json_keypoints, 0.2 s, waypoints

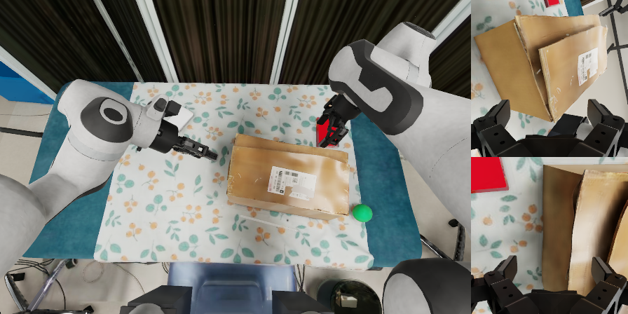R 577 -258 206, -21 27 -94, -96 10 24, 85. L 472 76 254, -10 -75 -66, -35 -59 73, 85. Camera 244 -14 848, 36 2 -93, 4 -100 0
{"right": {"points": [601.9, -290.6, 318.6, 627.8, -263.1, 193.2, 526.5, -252.1, 218.6]}, "left": {"points": [484.5, 165.4, 332.8, 454.0, 44.6, 292.3, 490.2, 106.7, 215.8]}}

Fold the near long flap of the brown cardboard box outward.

{"right": {"points": [602.2, -290.7, 314.1, 627.3, -263.0, 188.6, 526.2, -252.0, 214.7]}, "left": {"points": [511.8, 145.7, 312.3, 489.6, 18.5, 290.3, 506.2, 74.1, 202.8]}}
